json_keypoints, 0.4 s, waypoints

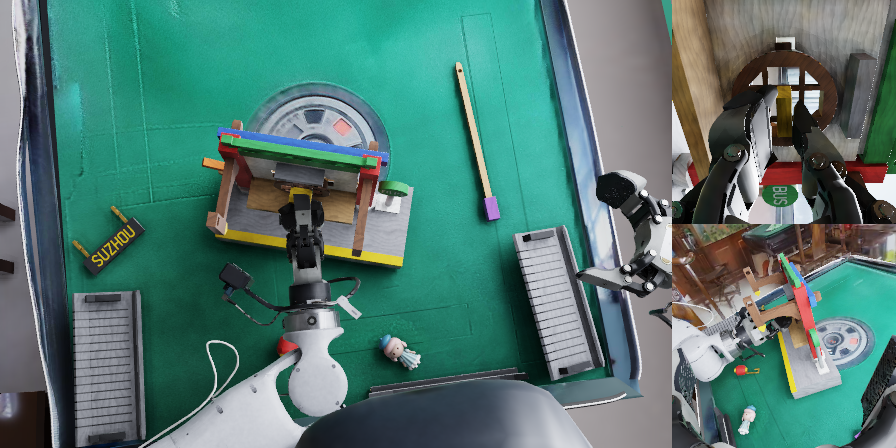R 323 -263 337, 47 88 1, 85 -45 -27, 120. L 424 55 154, 100 -3 1, -1 0 100, 10. Camera 216 33 1147, 17 -2 -98, -13 -99 0
{"right": {"points": [266.1, -368.3, 335.6, 263.4, -231.0, 356.4, 382.4, -294.4, 318.1]}, "left": {"points": [304.4, 58.0, 152.0, 424.1, 54.8, 168.4, 424.5, 54.8, 138.8]}}

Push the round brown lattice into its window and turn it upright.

{"right": {"points": [266.1, -368.3, 335.8, 263.2, -230.8, 356.4, 382.6, -294.5, 318.3]}, "left": {"points": [307.1, 57.0, 154.1, 426.9, 53.7, 166.1, 427.2, 53.7, 146.1]}}
